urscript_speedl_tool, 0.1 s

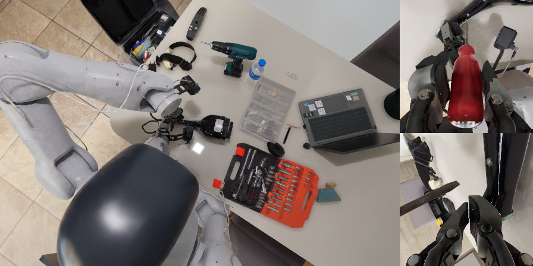R -128 1037 261, 25 54 80, -16 84 -52, 0. L -91 865 227, 7 100 6, 67 0 -74, 33. Camera 1086, 0 99 17, 100 0 0

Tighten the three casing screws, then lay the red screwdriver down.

speedl(in_tool([-0.003, 0.005, -0.001, 0.00, 0.00, 0.00]), a=5) # right
rq_move(255) # right
speedl(in_tool([0.010, -0.004, 0.014, -0.03, -0.04, -0.72]), a=5) # left
rq_move(255) # left
